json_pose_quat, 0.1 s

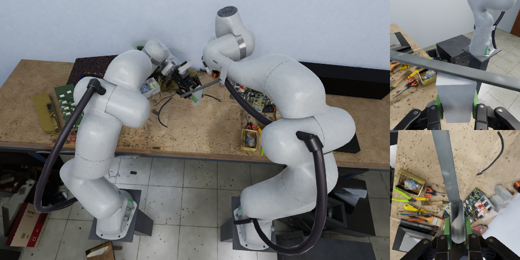R 556 -166 351, 9 -17 -98, 90 43 1, 23. L 469 -31 290, -60 -71 -35, -77 63 5, 42. Camera -175 -32 1109, 49 1 -87, 6 -100 2
{"right": {"position": [0.556, -0.166, 0.351], "rotation": [0.083, 0.531, 0.842, -0.046], "gripper": 0.023}, "left": {"position": [0.469, -0.031, 0.290], "rotation": [0.522, 0.366, -0.737, 0.226], "gripper": 0.042}}

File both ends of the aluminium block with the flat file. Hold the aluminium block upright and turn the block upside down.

{"right": {"position": [0.546, -0.127, 0.352], "rotation": [0.113, 0.492, 0.862, -0.056], "gripper": 0.000}, "left": {"gripper": 0.002}}
